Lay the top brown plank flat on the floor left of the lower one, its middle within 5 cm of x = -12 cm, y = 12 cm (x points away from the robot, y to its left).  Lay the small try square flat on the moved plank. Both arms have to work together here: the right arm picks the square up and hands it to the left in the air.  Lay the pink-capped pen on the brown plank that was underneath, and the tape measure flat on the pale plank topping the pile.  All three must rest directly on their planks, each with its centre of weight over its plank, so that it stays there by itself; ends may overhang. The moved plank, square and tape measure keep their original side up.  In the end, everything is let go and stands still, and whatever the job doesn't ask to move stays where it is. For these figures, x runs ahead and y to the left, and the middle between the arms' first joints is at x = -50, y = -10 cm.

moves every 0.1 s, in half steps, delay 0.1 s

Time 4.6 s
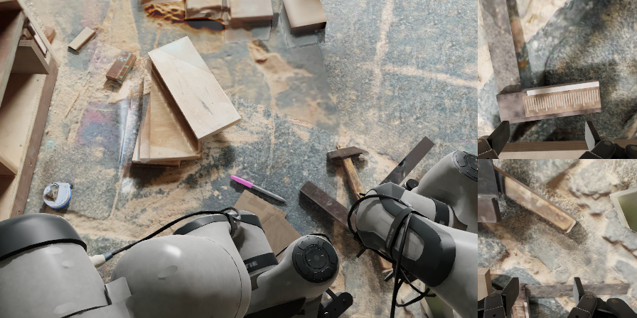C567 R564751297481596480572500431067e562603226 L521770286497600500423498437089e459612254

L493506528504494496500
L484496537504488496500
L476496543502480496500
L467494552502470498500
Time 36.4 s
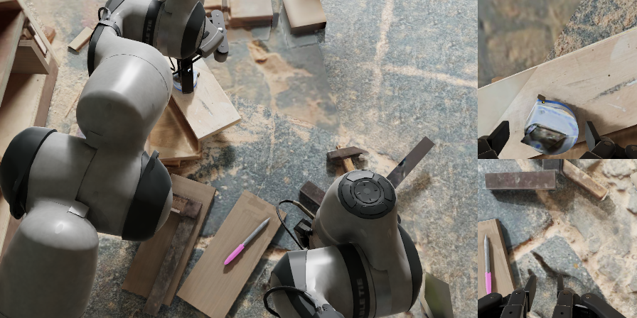C567 R535732296500600499573500432028e556599199 L462759415492600499515500401089e448652303

L500438494
L499406490
L486378469
L475362443
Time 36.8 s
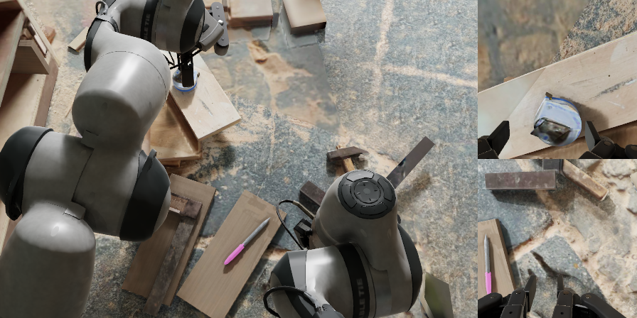C567 R535732296500600499573500432028e556599199 L463750417494600501516502401089e447647301

L457370412494500502500
L444384385492500502500
L439420369492502500500
L441452363492502498500
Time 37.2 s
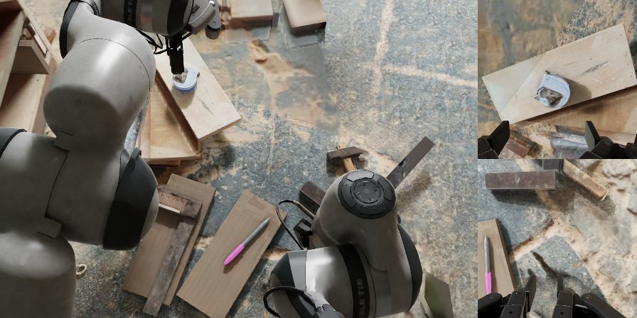C567 R535732296500600499573500432028e556599199 L457732409492600501517503402089e445634293

L454478382494504498500
L467494406496504498500
L483498435496506498500
L490498456498506500500
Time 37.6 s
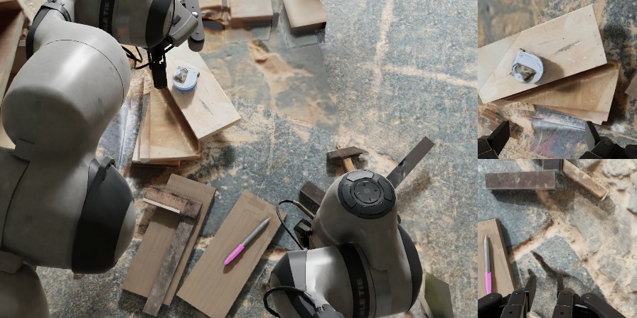C567 R535732296500600499573500432028e556599199 L451729397493600499518500402089e442623285

L495496472
L495494480
L495494484
L493492486
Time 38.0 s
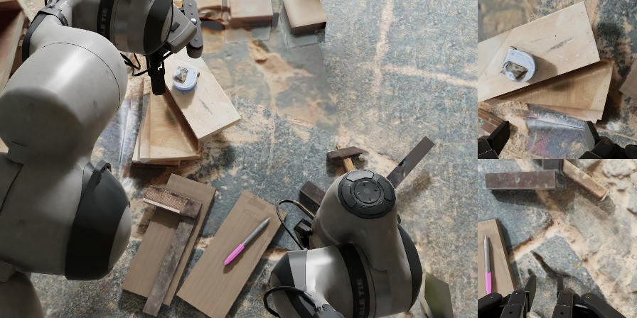C567 R535732296500600499573500432028e556599199 L451730395493600498517500402089e442621284

L495492488
L495492490
L498496494
hold
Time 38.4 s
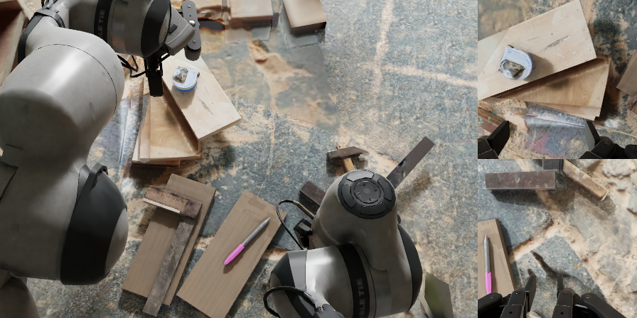C567 R535732296500600499573500432028e556599199 L450729394493600499516500401089e441620282

hold
L502502502
L502502504
L500502504
L500502504
L500502504
L500502504
L500502504
L500502504
L500502504
L500502504
L500502504
L500502504
L500502504
L500502504
L500502504
L500500504
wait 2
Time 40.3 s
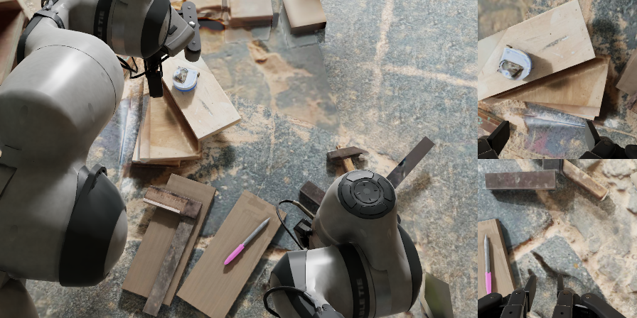C567 R535732296500600499573500432028e556599199 L450729394493600499515500401089e441620282

done
